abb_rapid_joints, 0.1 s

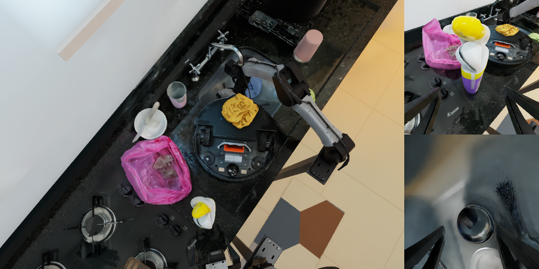R joints -10 167 128 -70 -34 -75, 448 -230 35, -17 60 -78, 82 -36 -45, 73. L joints 55 65 52 -83 59 96, 201 282 363, 67 -54 -51, -63 -78 1, 93. Camera 297 198 1135, 16 -21 -96, -79 -61 0
T_ROB_R: MoveAbsJ [-9.7,166.6,128.4,-70.5,-34.2,-74.8], vmax, fine, tool0;
T_ROB_R: g_MoveTo 72.8;
T_ROB_L: MoveAbsJ [54.7,65.2,51.6,-82.7,59.4,96.5], vmax, fine, tool0;
T_ROB_L: g_MoveTo 93.4;

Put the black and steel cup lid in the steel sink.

T_ROB_R: MoveAbsJ [-11.9,162.6,124.5,-70.7,-34.3,-75.4], vmax, fine, tool0;
T_ROB_R: g_MoveTo 73.6;
T_ROB_L: g_MoveTo 93.8;
